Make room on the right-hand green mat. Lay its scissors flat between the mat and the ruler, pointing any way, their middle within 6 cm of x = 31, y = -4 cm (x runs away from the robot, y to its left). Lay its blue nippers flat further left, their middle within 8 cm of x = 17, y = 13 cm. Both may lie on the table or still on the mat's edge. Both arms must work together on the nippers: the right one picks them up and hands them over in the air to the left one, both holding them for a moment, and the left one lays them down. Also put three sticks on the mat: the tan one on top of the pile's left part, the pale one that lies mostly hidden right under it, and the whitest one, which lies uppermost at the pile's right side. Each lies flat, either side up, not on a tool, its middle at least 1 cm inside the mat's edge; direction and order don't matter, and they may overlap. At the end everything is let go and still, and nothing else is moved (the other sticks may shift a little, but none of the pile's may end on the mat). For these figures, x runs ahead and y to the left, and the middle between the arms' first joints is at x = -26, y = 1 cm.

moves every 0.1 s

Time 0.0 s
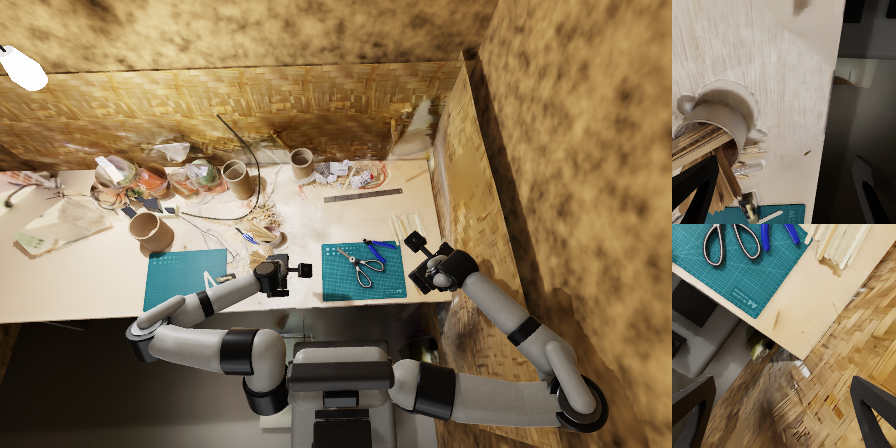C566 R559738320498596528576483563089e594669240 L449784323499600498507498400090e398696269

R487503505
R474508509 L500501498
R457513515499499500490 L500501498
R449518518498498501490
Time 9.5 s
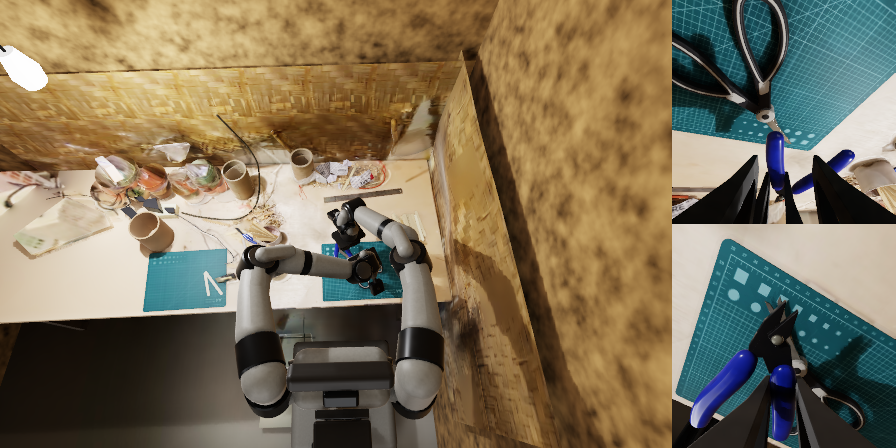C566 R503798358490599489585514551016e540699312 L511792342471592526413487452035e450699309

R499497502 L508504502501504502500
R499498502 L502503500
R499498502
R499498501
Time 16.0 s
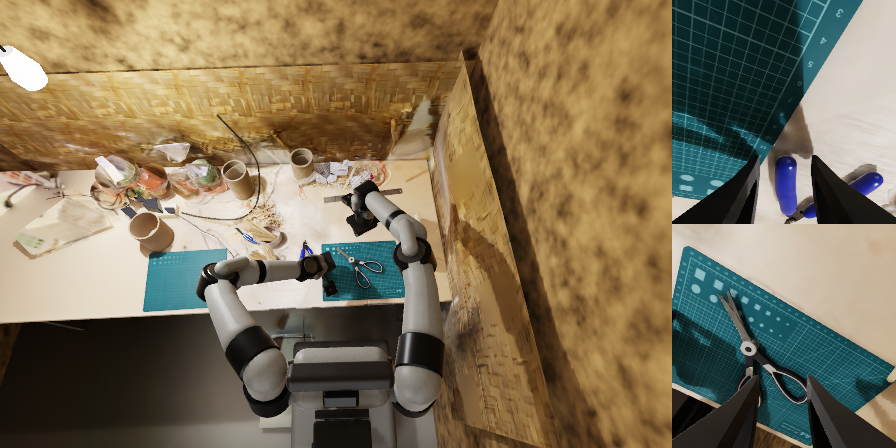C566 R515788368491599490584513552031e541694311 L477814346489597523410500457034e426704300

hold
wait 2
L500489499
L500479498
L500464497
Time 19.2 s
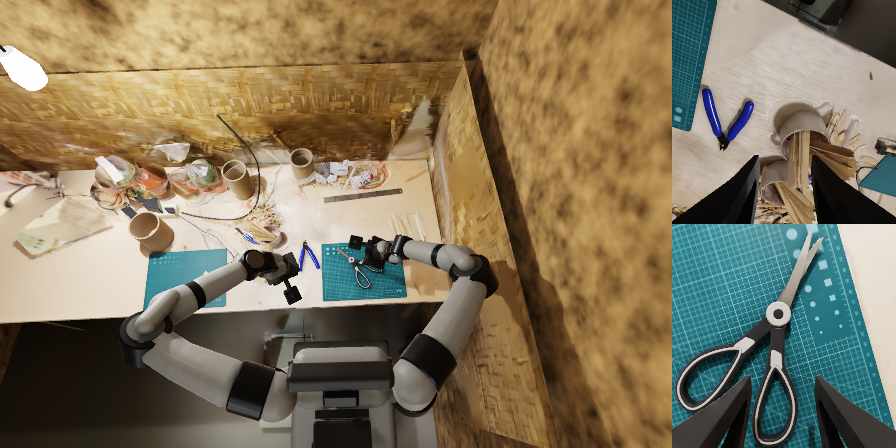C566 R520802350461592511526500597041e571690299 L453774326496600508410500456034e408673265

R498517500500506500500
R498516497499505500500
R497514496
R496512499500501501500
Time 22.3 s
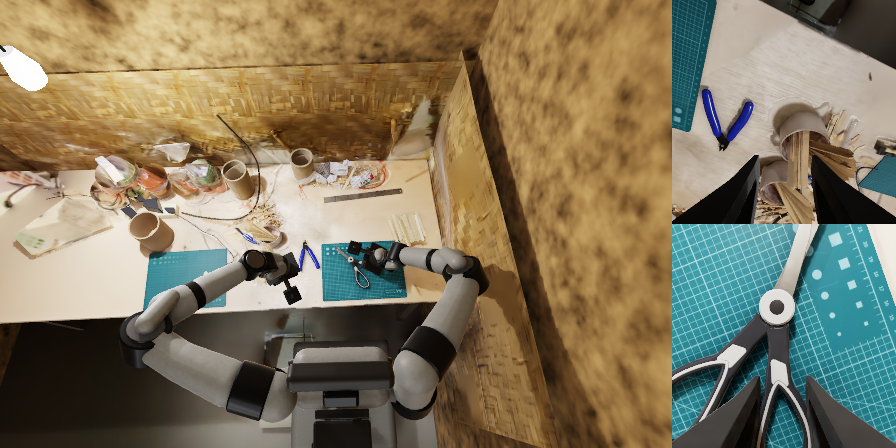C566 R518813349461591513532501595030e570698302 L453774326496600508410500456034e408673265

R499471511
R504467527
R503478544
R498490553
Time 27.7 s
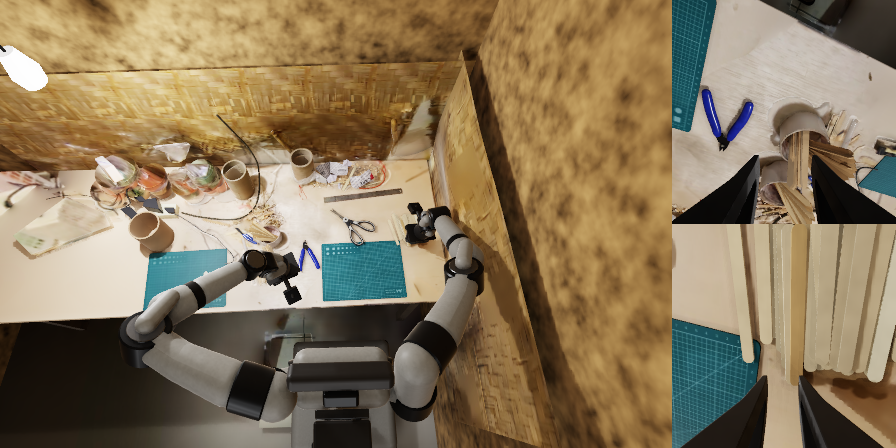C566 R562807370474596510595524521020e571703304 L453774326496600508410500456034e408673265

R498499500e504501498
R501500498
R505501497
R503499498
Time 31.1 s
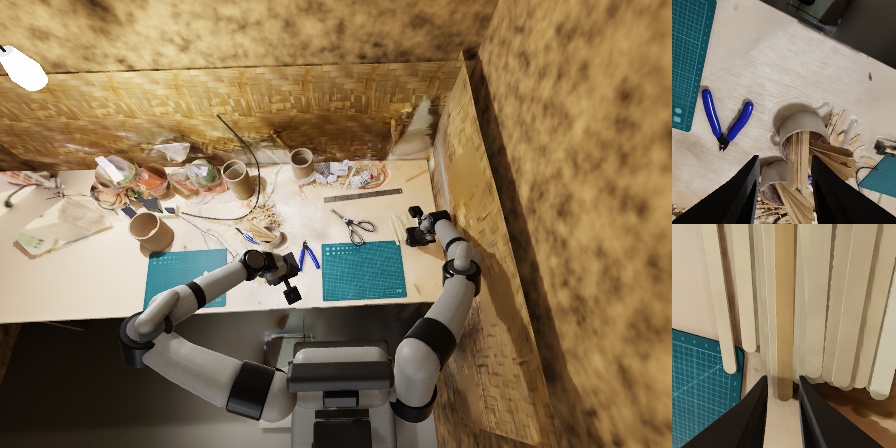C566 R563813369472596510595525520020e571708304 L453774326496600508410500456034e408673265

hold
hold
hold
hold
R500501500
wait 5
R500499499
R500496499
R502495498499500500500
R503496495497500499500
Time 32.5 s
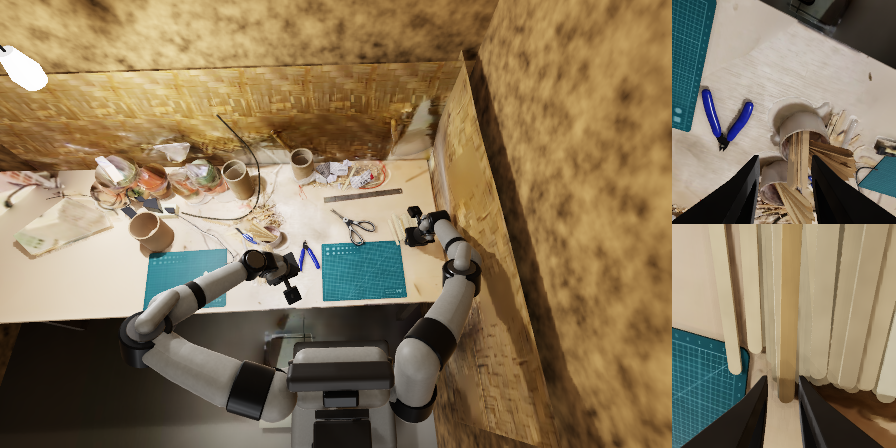C566 R562813369472595509594526521020e571708304 L453774326496600508410500456034e408673265

R504498493497501499500
R504500493497501499500
R504502495
R503503497
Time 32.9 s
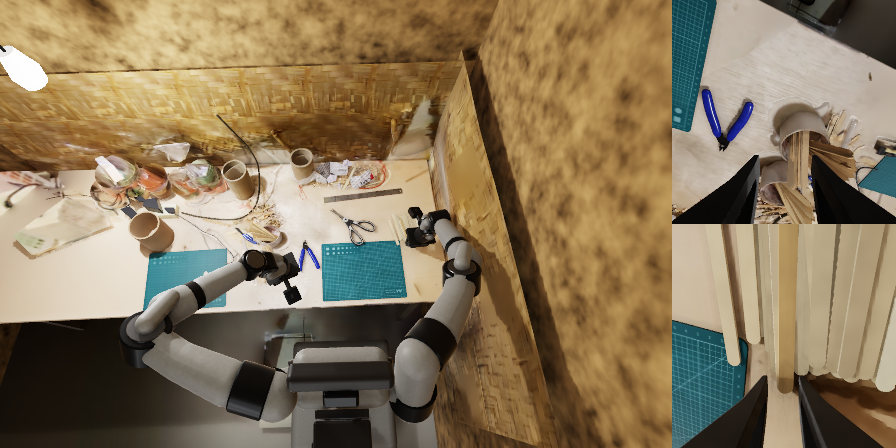C566 R563813368472596507595526519020e571708304 L453774326496600508410500456034e408673265

R503503498500500499500
R500503498
R500502498
R502502497
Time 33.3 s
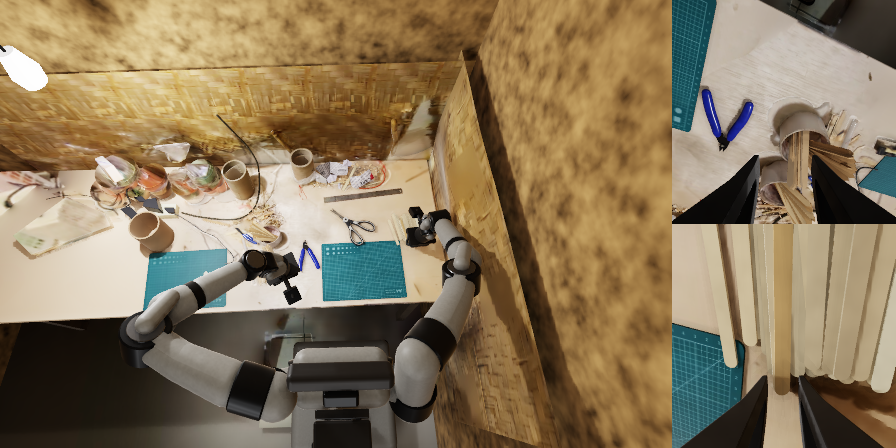C566 R563813368472596508595526520020e570708304 L453774326496600508410500456034e408673265

R502501498
R501501498
R502501498
R502501497
R502501498
R501501498
R502501498
R502501498
R502501498
R502501497
R502501497
R502501498
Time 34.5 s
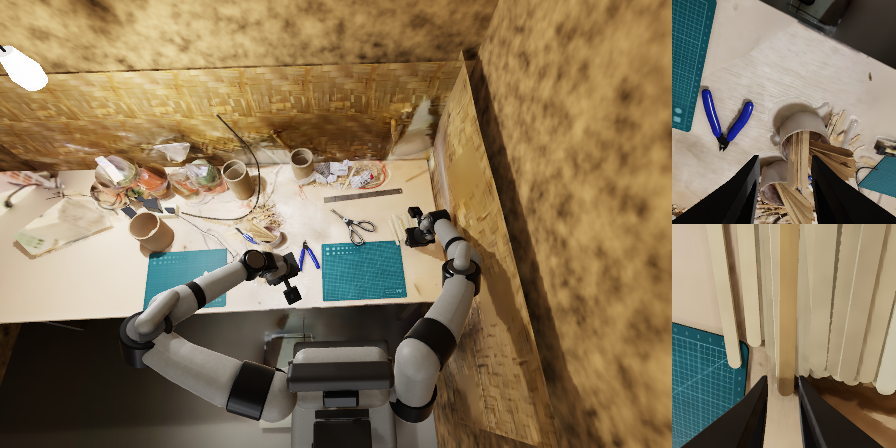C566 R563813368472596508594526520020e571708304 L453774326496600508410500456034e408673265

R503501498
R502501498
R502502497
R503502495
R503503495498501499500
R504503495
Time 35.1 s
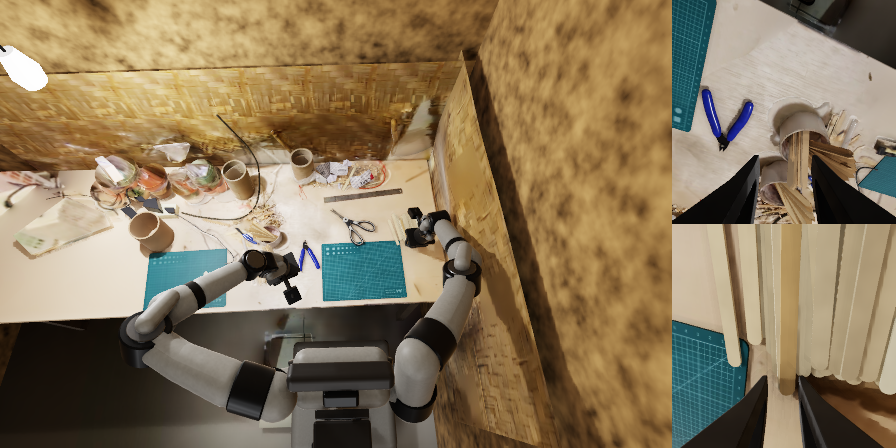C566 R563813367472596507595526520020e571708304 L453774326496600508410500456034e408673265

R504502496
R501501497
R501501498
R501500498
R501501497
R501501497
R501501498
R501500498
R501501497
R501501497
R501500498
R501500498
R502501498
R500501497
R498501497499500501500
R499501497
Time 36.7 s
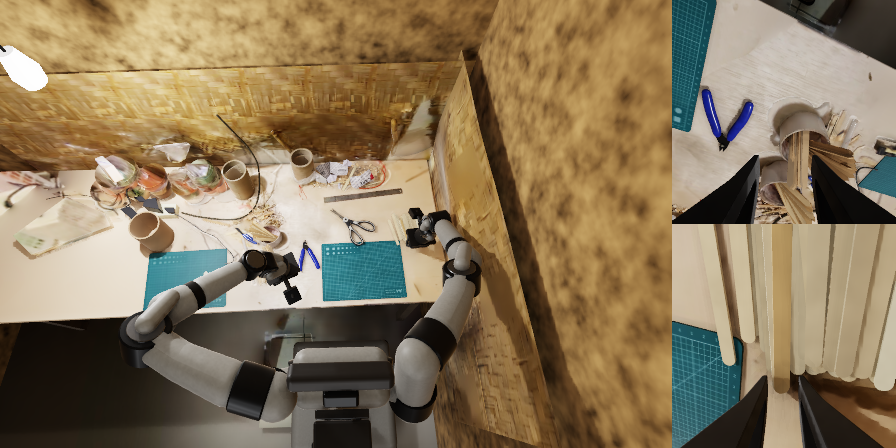C566 R563814367472596507595526519020e571708304 L453774326496600508410500456034e408673265

R501501497
R501501497
R500501498
R500501498
R500501497
R500501497
R501500498
R501500498
R500500498
R500500498
R501501498
R501501498
R500501497
R500500497499500500495
R500500498499500500495
R501500498500500500491
R500500498499500500493
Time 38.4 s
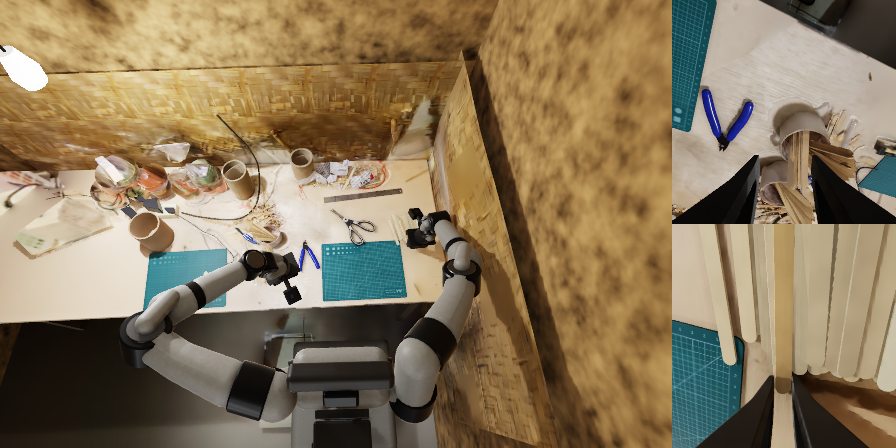C566 R563814367472596507595526519010e571708304 L453774326496600508410500456034e408673265

R500500498499500500495
R501500498500500500495
R500500498499500500495
R501500499499500500495
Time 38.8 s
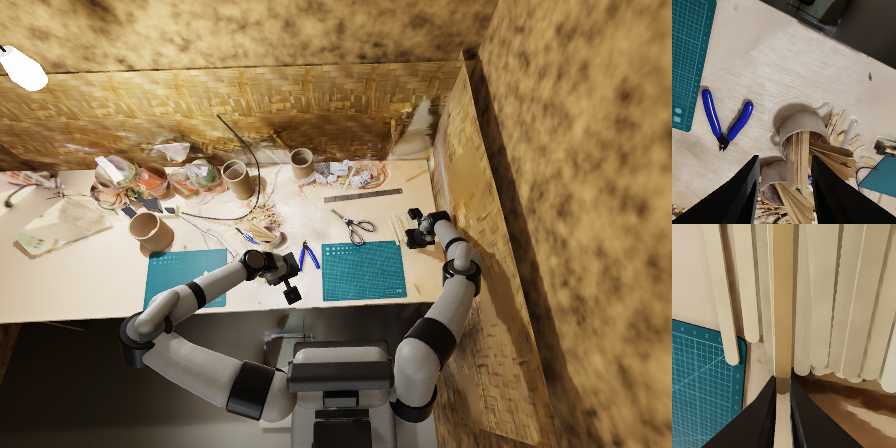C566 R563814367472596507595526519008e571708304 L453774326496600508410500456034e408673265

R502500498500500500506
R501501497
hold
R503500499
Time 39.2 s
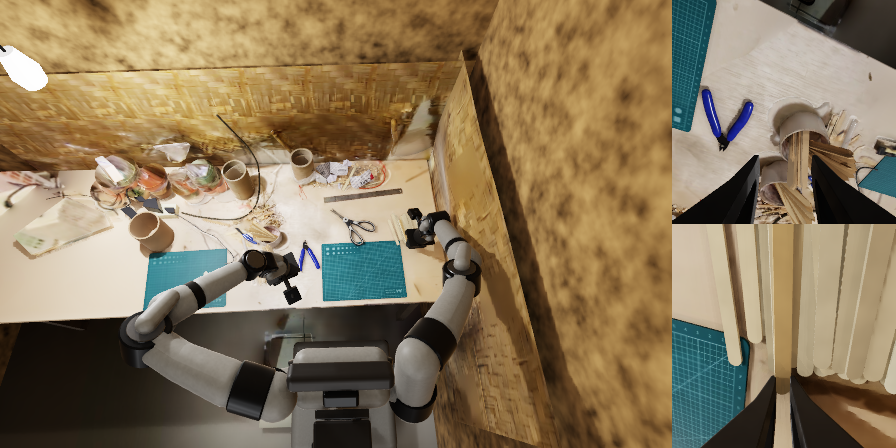C566 R562814367471596507594527520009e571708304 L453774326496600508410500456034e408673265

R503500499
R503500499
R502500498
R502500498
R503500499
R503500499
R503500499
R502500498
R502500499
R503500499
R503494499
R502488499
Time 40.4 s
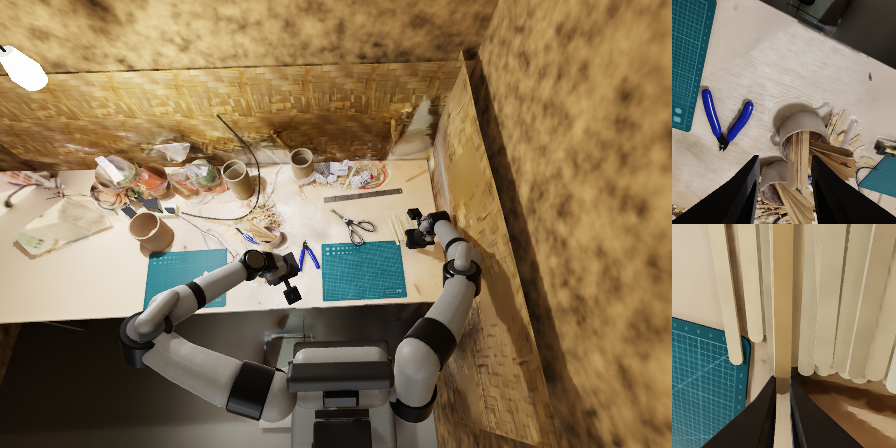C566 R562813367471595506594528520009e571707304 L453774326496600508410500456034e408673265

R501484496
R500480496
R499484494
R498490492
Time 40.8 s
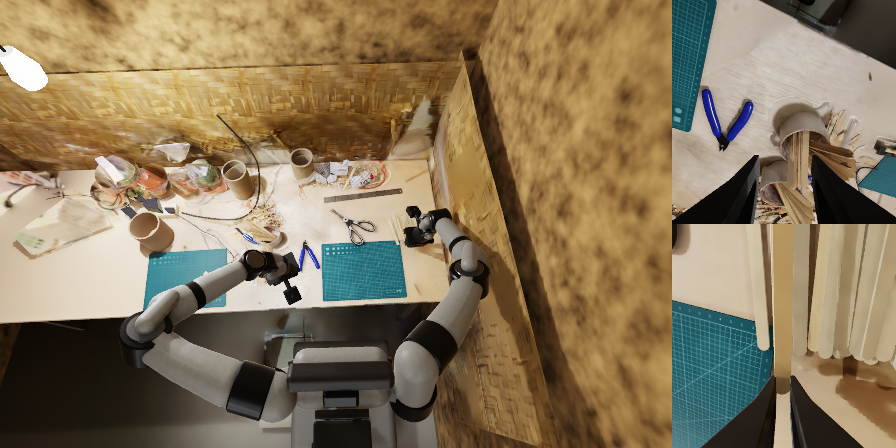C566 R559807366470595507594528520009e574703302 L453774326496600508410500456034e408673265

R500496493
R503499495
R505499497
R505499497
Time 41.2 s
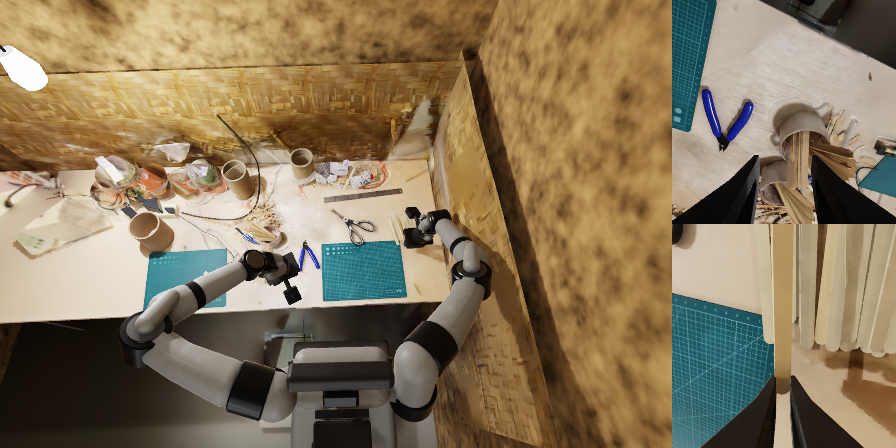C566 R559807365471595507594528520009e574702301 L453774326496600508410500456034e408673265

R504499498
R504499498
R504499498
R504499498
R504500498
R504500498
R503500498
R502500498
R502500498
R502500498
R502500498
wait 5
R493501495501494498500
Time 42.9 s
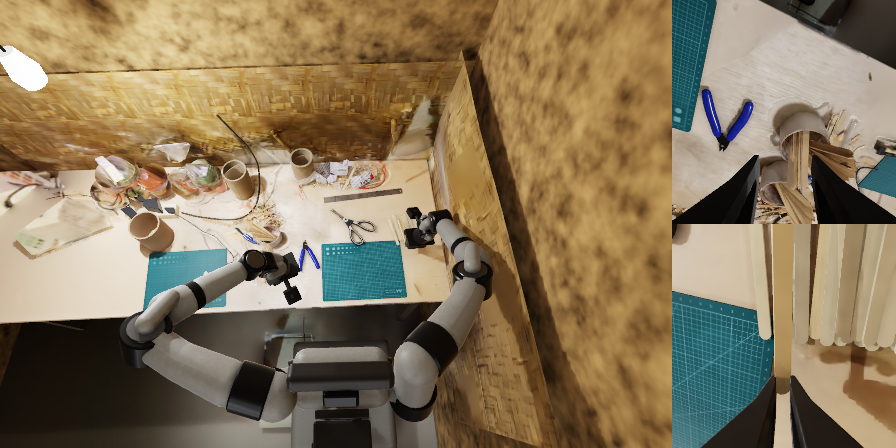C566 R560806363472596506594526520009e575702301 L453774326496600508410500456034e408673265

R487501489502489496500
R478501485503482494500
R476500483505478493500
R473500483506476493500
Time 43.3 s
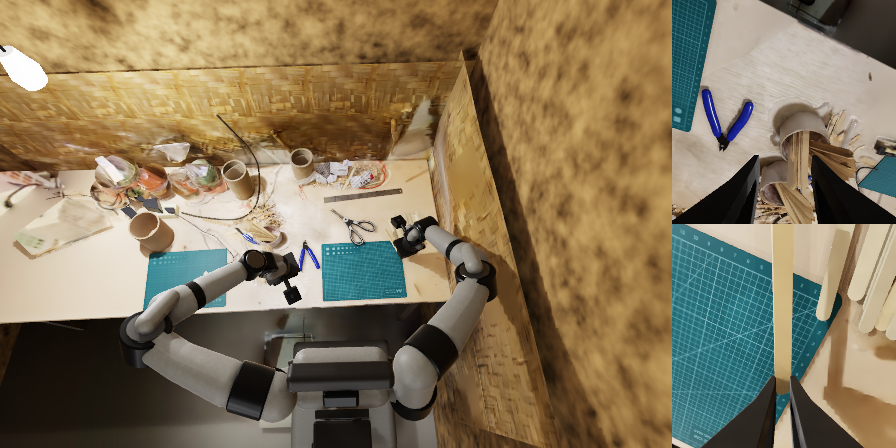C566 R551808355479598503587518545009e575698299 L453774326496600508410500456034e408673265

R473500482505476493500
R474500483505476492500
R471499483506476492500
R470505485505478494500
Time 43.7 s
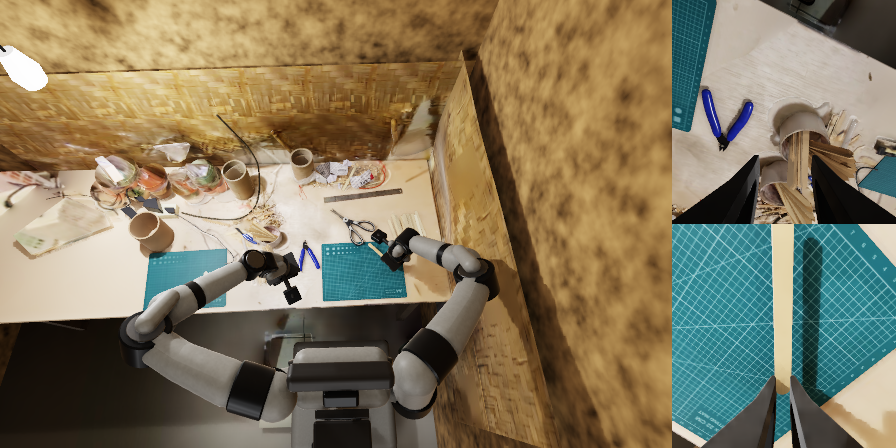C566 R542808346489599503570505572009e574695299 L453774326496600508410500456034e408673265

R474510488504481495500
R486513495503489498500
R491513498501496500500
R496510502
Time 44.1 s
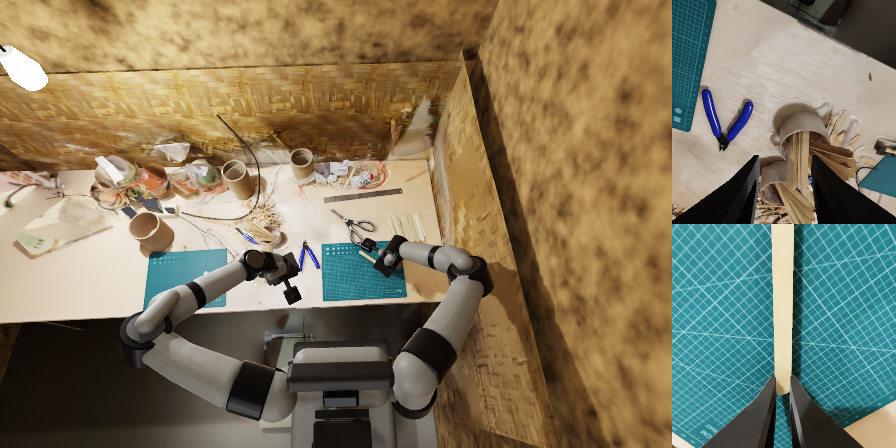C566 R538812344493600505560500580009e571696301 L453774326496600508410500456034e408673265

R497508501
R496504502
R496502502
R496502502
R496502502
R496502502
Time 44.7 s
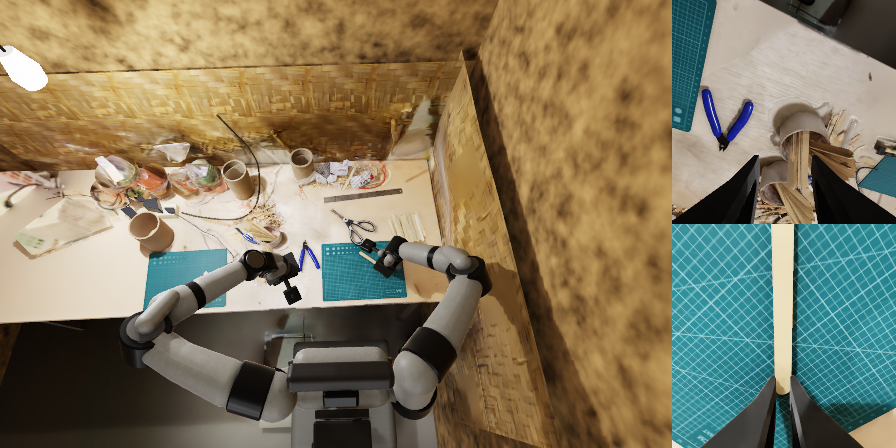C566 R538813344493600505560500580009e571697301 L453774326496600508410500456034e408673265

R496502502
R497501501
R497501500
hold
hold
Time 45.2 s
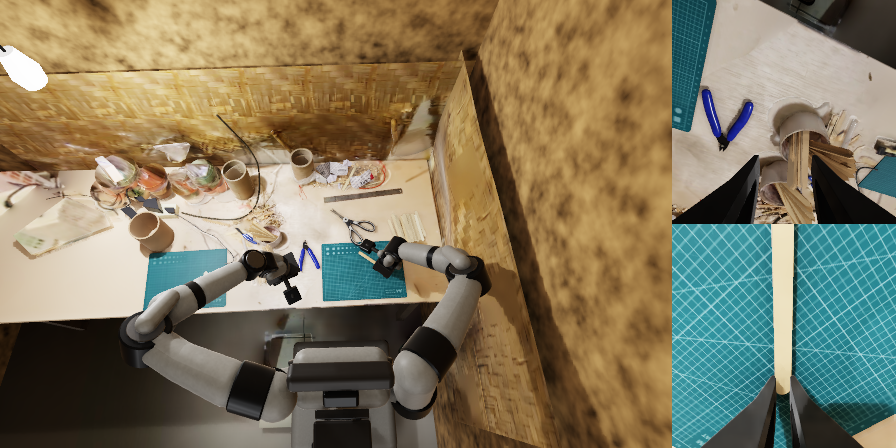C566 R537814344493600505560500580008e571697302 L453774326496600508410500456034e408673265

R498500500500500501514
R499500500500500501511
R500500500500500500507
hold
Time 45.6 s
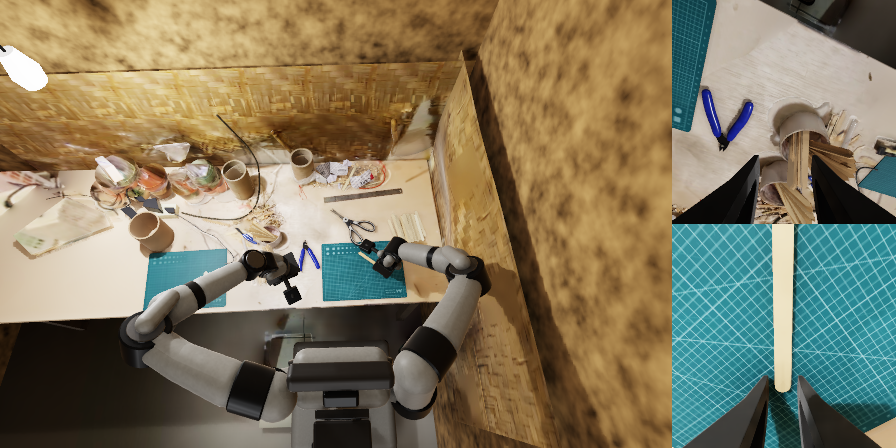C566 R537814344492600505560500580019e571697301 L453774326496600508410500456034e408673265

hold
hold
R500489501
R500478501
R514477510500509499500
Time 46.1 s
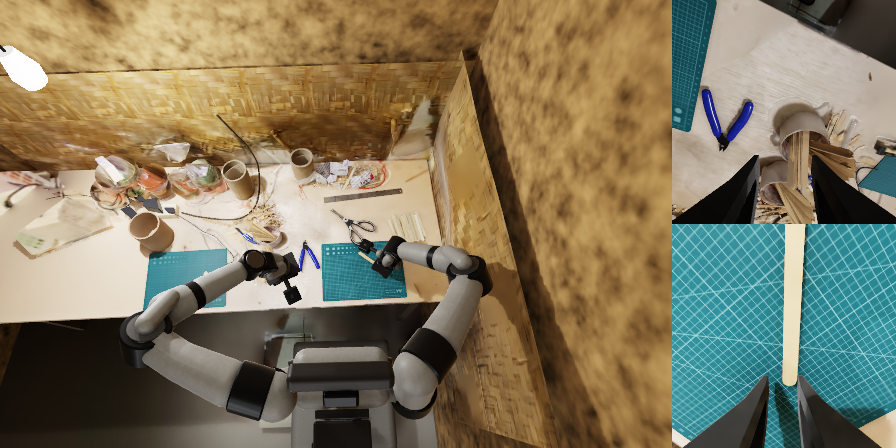C566 R536810344492600505560501580019e571696301 L453774326496600508410500456034e408673265

R532480521500519498500
R542488528501525497500
R542494526500526497500
R539498525500526498500
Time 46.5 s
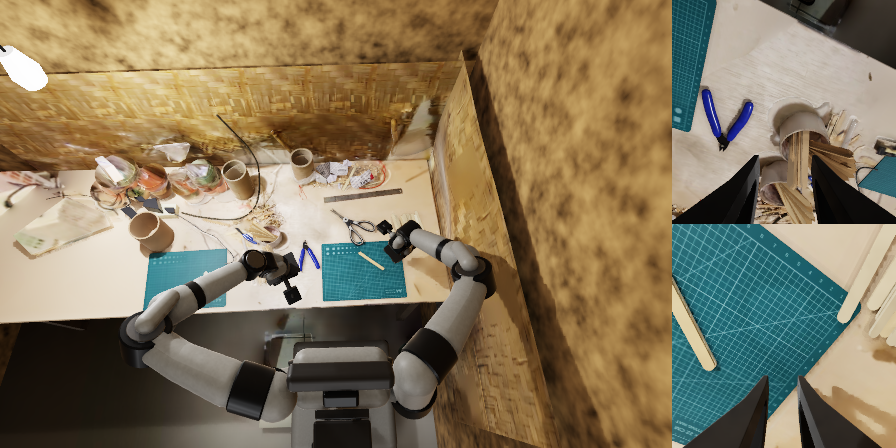C566 R551805355498600508583497556019e573695300 L453774326496600508410500456034e408673265

R539500522499526498500
R538499523499526498500
R536498524499525498500
R533500523499524499500
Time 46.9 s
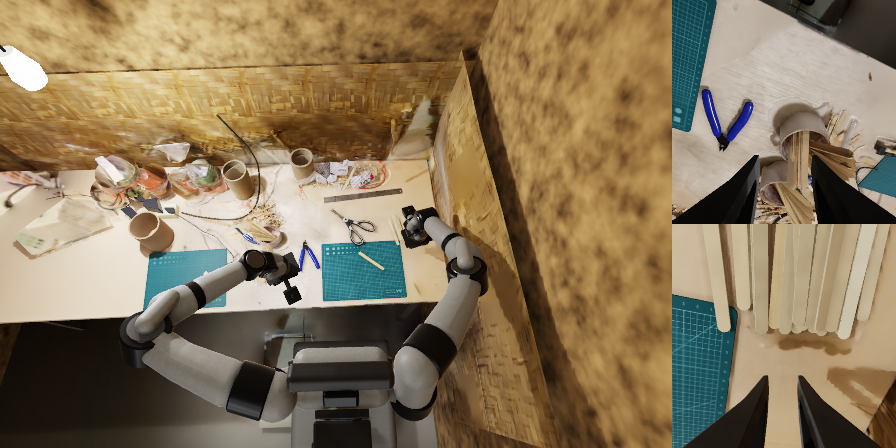C566 R567804366504600508597494522019e571701303 L453774326496600508410500456034e408673265

R532502523499524499500
R519507514499515499500
R505512505499506500500
R495513500
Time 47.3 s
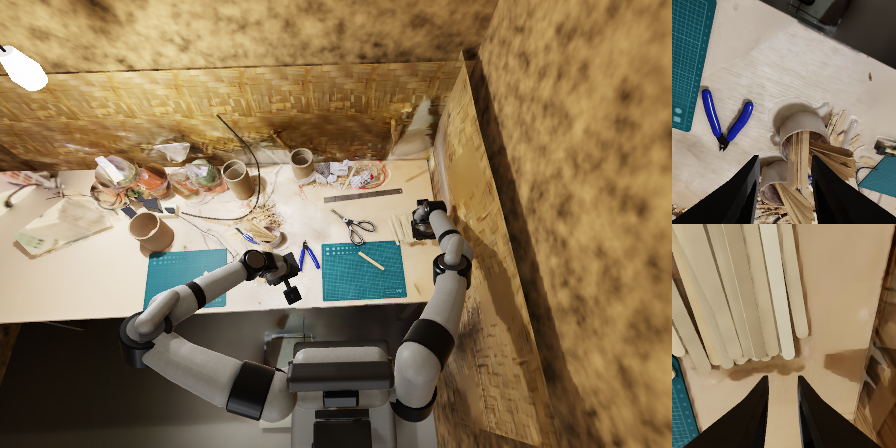C566 R575807372508599506600492504019e565706307 L453774326496600508410500456034e408673265

R497508501
R499502501
R498500501e495497501
R497500500e496497501
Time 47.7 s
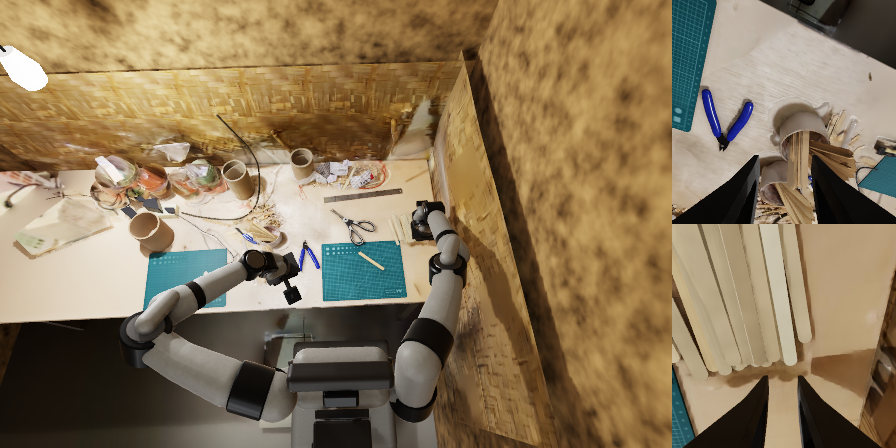C566 R575809371508600505600492504019e563708308 L453774326496600508410500456034e408673265

R497499500
R497498502
R499498502
R500498502
R500498502
R498498502
R498498502
R498498502
R499498502
R498498502
R501502500500499499500
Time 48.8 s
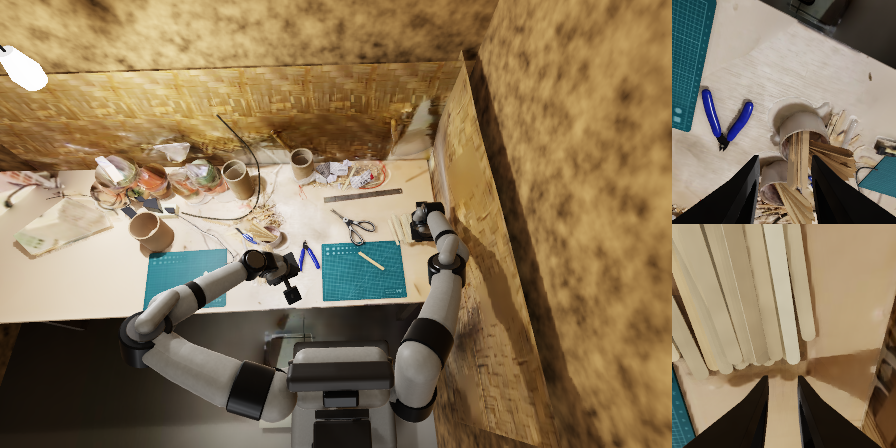C566 R575809371508600505600492504019e562708308 L453774326496600508410500456034e408673265

R504506498499499497500
R507510496497500495500
R507512495497500495500
R502511494497500497500
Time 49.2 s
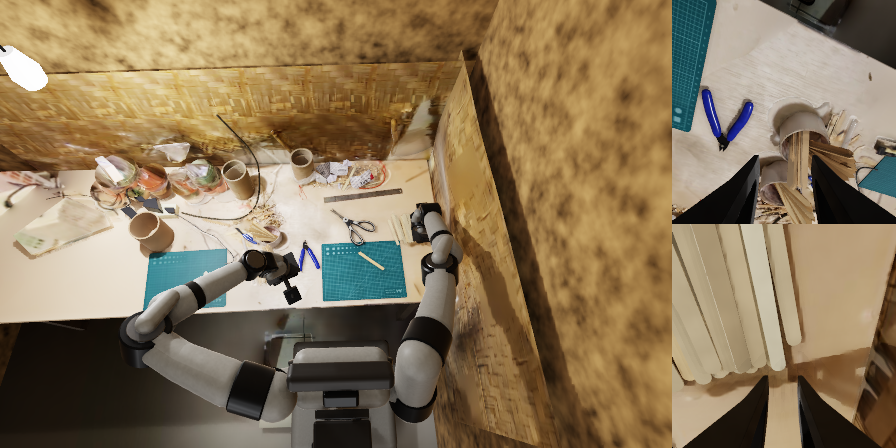C566 R578812370515599503599485505019e559711309 L453774326496600508410500456034e408673265

R501507496498500499500
R501501498
hold
Re496499501
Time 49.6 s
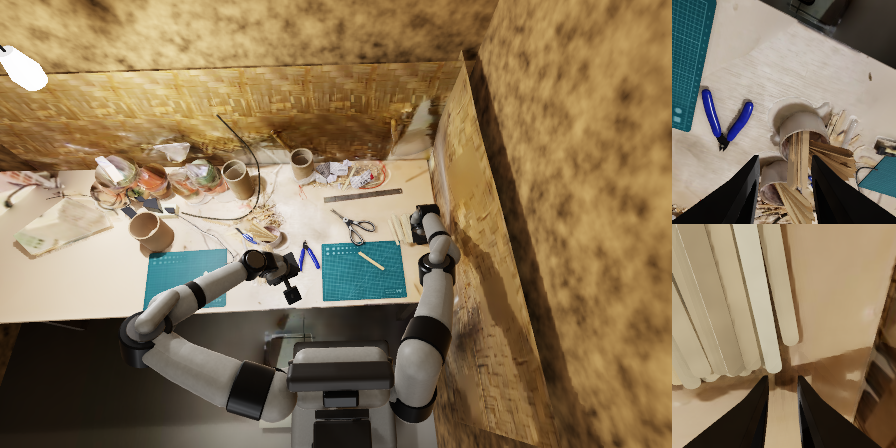C566 R579813369516599502599484505019e558712310 L453774326496600508410500456034e408673265

Re496499501
R499499501
R498499503
R498498503
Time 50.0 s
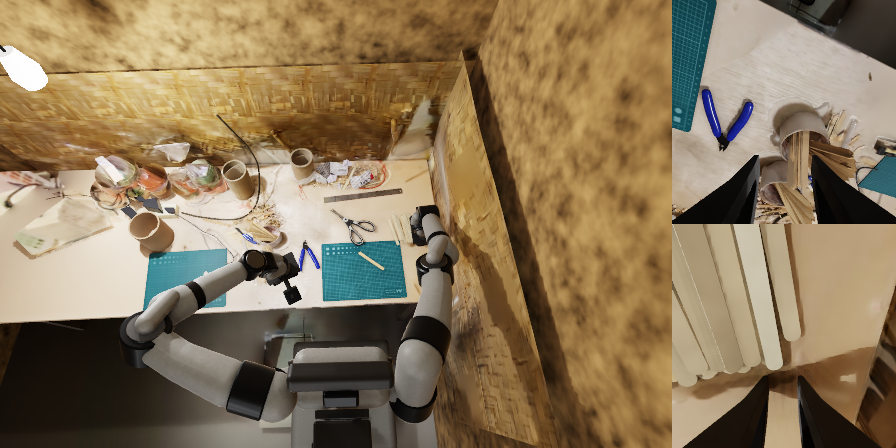C566 R579814368516599500599484505019e557712310 L453774326496600508410500456034e408673265

R498499502
R498499502
R498499502
R498499502
R498499502
R498499502
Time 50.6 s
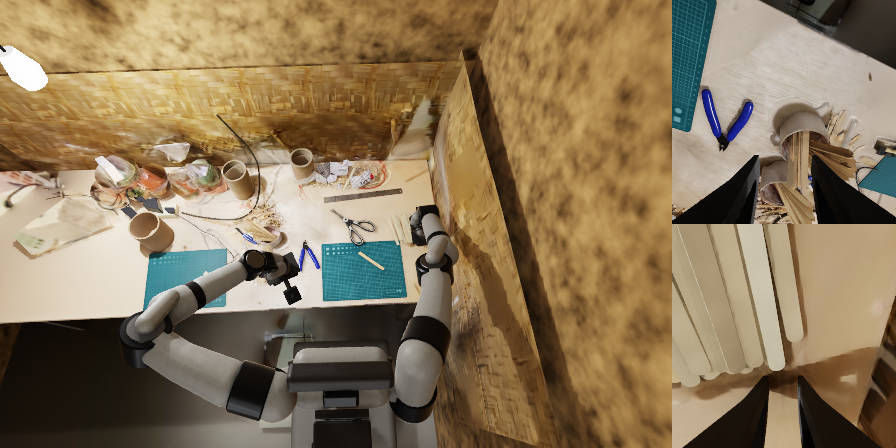C566 R579814368516599500599484505019e556712310 L453774326496600508410500456034e408673265

R499499501
R499499501
R500498501
R499498501
R499498505502500501500
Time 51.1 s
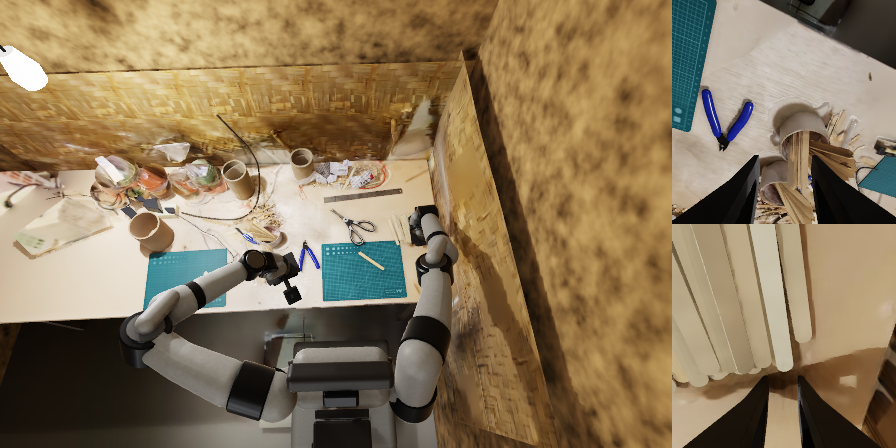C566 R577814369515599501599485505019e556712310 L453774326496600508410500456034e408673265

R500498509504500501500
R501498511505500501500
R500497511505500501500
R500498509504500501500
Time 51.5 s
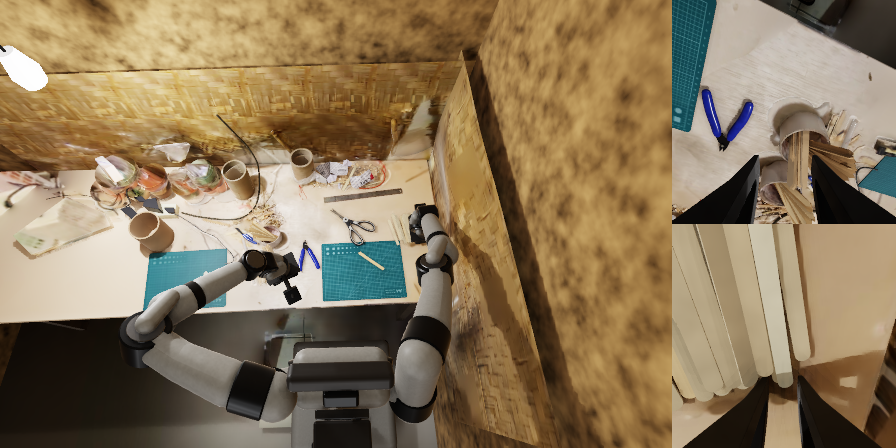C566 R577814372515599506599485505019e556712310 L453774326496600508410500456034e408673265

R501498507
R500498504
R499498502
R498499501
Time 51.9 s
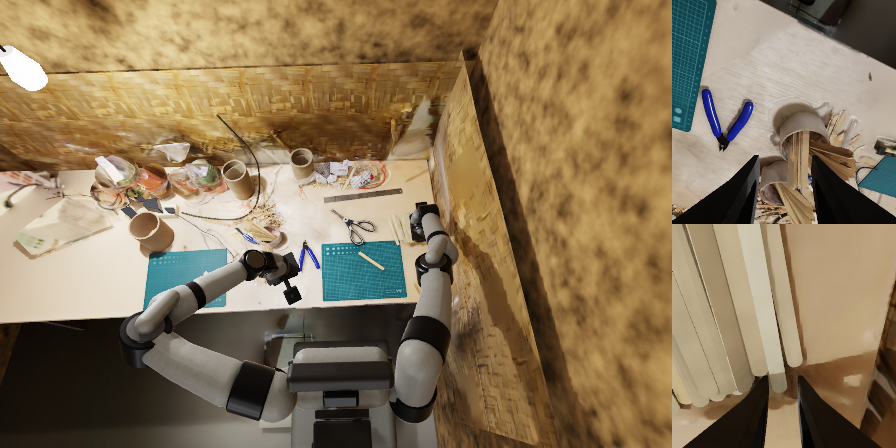C566 R578814373515599508599485505019e556712310 L453774326496600508410500456034e408673265

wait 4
R499501500
R499502500
hold
hold
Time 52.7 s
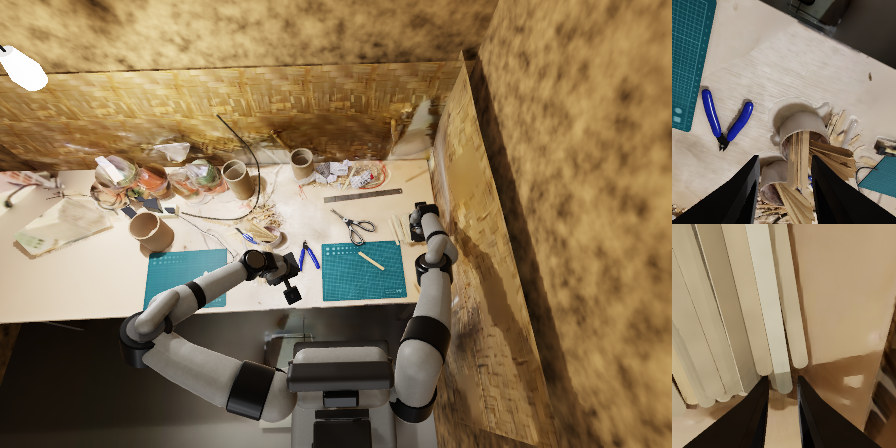C566 R577814373514599508599486505019e556712310 L453774326496600508410500456034e408673265

R500500501501500500495
R501500501501500500495
R502500500500500500492
R504500499500500499493
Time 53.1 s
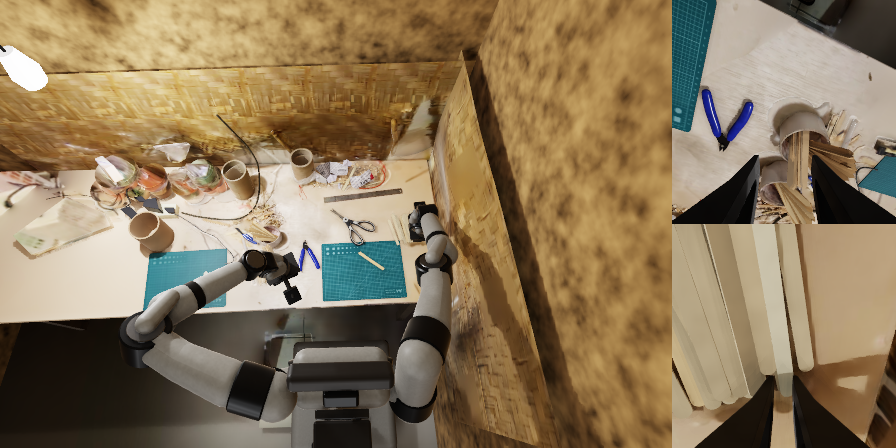C566 R576814374513599509599486505010e556712310 L453774326496600508410500456034e408673265

R503499499500500499494
R503500499500500499495
R503500500500501500495
R504500499
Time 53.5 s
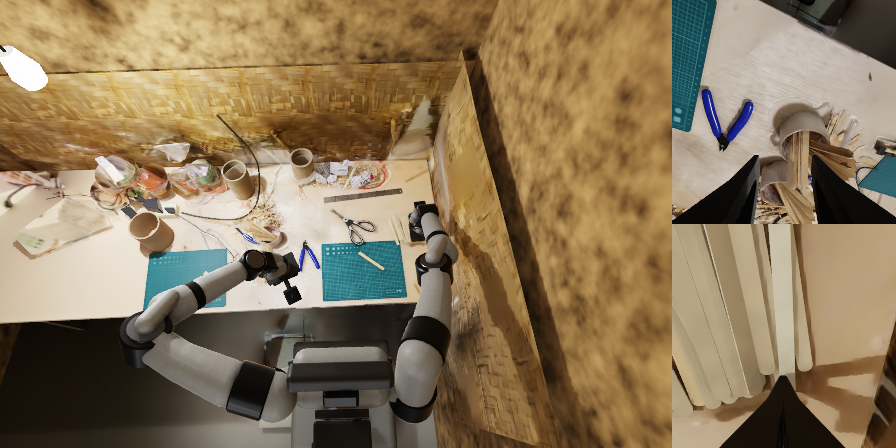C566 R577814374513599509599486505000e556712310 L453774326496600508410500456034e408673265

R504500499
R502500499
R501500499500500500506
hold
R502500499
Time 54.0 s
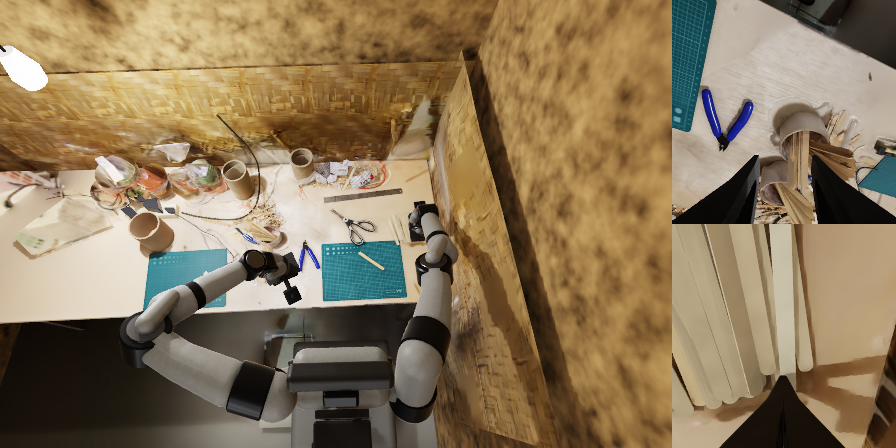C566 R576814374513599509599487505000e556712310 L453774326496600508410500456034e408673265

R505500499
R504500499
R504500499
R505500499
R504500499
R504500499
R505500499
R504500499
R504500499
R504500499
R504497499
R503495499
R503493498
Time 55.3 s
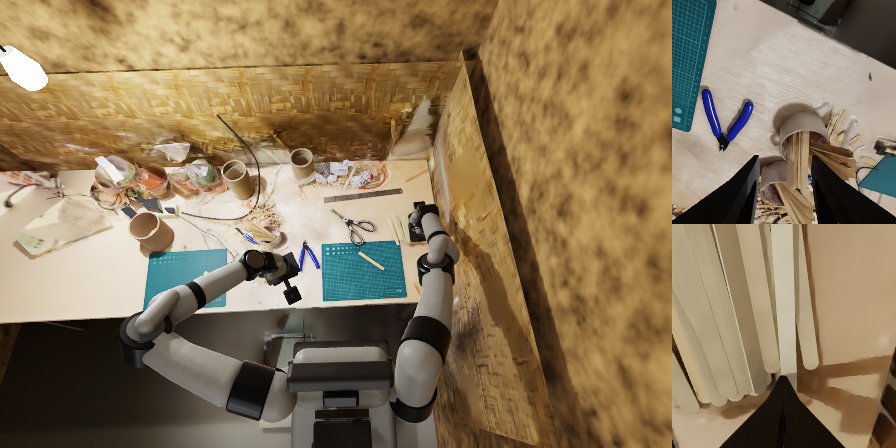C566 R575814374511599509599489505000e557712310 L453774326496600508410500456034e408673265

R504492498
R507491497500500497522
R507492494500500497522
R506495493500500498514
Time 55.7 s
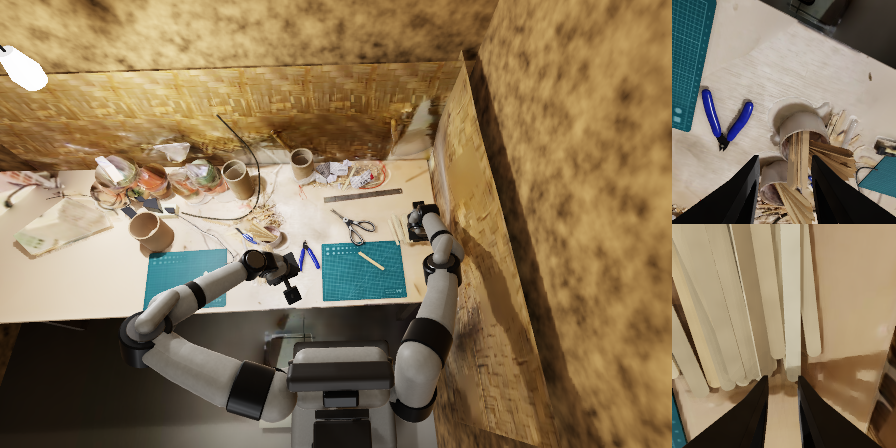C566 R574811373512599509599488506020e560709308 L453774326496600508410500456034e408673265

R508497495
R508498497e499497499
R507499498e496498500
R503498501
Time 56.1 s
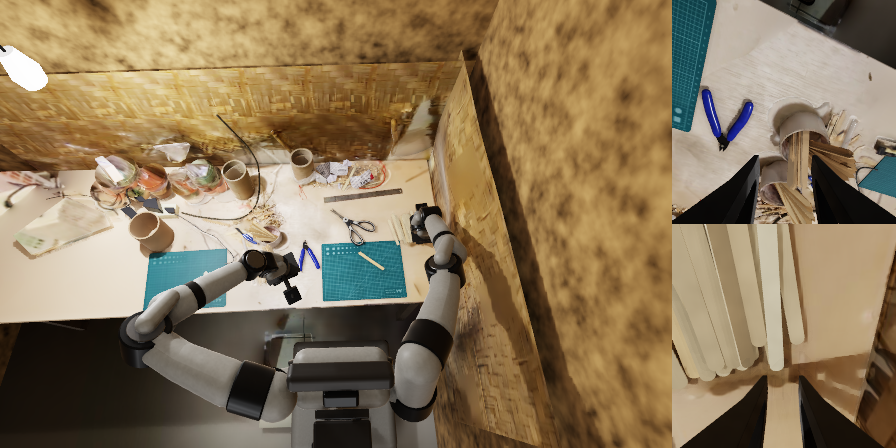C566 R577811371514599508599485506020e561708308 L453774326496600508410500456034e408673265

R498498503
R499499502
hold
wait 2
R501503501500501501500
